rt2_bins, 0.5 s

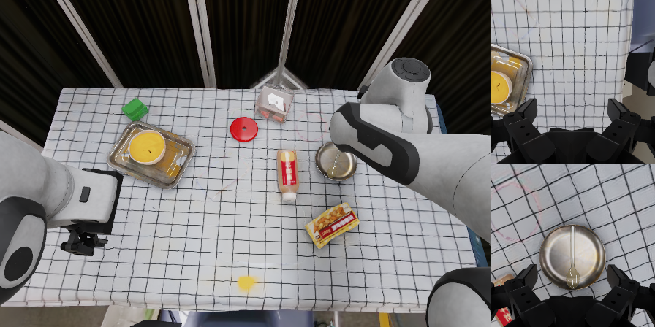R 629 -317 121, 4 -2 -100, -37 -93 1, 85. L 332 248 308, 2 -1 -100, -100 -1 -2, 85. Camera 245 -22 853, 37 1 -93, 6 -100 1

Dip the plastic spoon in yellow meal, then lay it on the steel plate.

0 128 128 128 128 128 128 1 128 128 128 128 128 128 0
